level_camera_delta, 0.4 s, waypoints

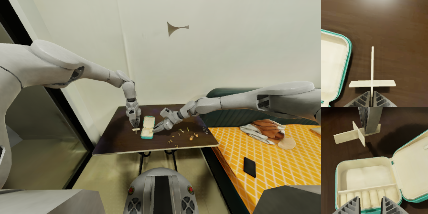R -40 522 507, -71 69 14, 20 1 98, 24. L -190 517 533, 0 100 0, -98 0 -20, 1. Base. Camera 580, 1 52 85, 100 -1 0

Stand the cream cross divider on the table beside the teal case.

R526492491494499469502 L484528498499500500499 B500500500
